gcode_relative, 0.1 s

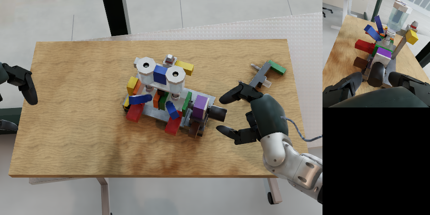R 316 -95 170, 25 88 -39, 94 -12 33, 42, tips -28 52 125, -26 102 122, -53 37 50. L 281 262 249, -34 -59 -74, 92 -36 -14, 48, tips 21 51 121, 23 107 118, 49 35 47. Camera 1 3 803, 46 3 -89, 1 -100 -3

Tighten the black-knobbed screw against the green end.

T1 G91 G1 X0.0 Y1.6 Z-0.6 A-0.1 B-0.2 C0.0 S35.8
T1 M100 (thumb) 0.2 1.4 -0.1
T2 G91 G1 X0.0 Y0.0 Z0.0 A0.0 B0.0 C0.0 S53.7
T2 M100 (thumb) 0.3 -0.9 0.1
